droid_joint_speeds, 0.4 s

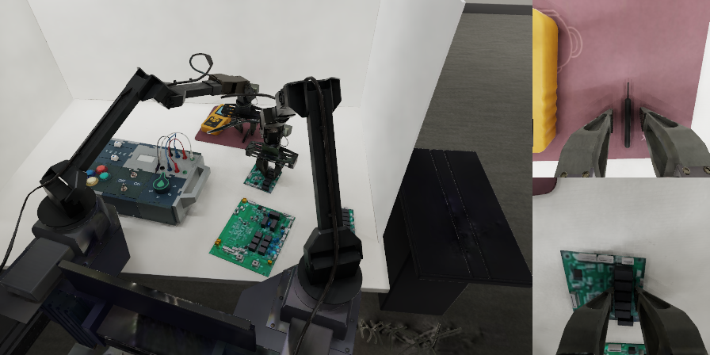R joints 30 38 7 -2 45 38, 378 -67 17, 0 1 -100, -10 -100 -1, 22. L joints -23 60 -41 5 61 -27, 559 71 17, 16 1 -99, 2 -100 -1, 31. Camera -368 -282 819, 66 20 -72, 29 -96 0

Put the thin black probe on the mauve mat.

[0.02, -0.06, 0.05, 0.00, 0.02, 0.61, 0.90, 0.00, -0.08, 0.02, 0.00, 0.06, 0.01, 0.54]
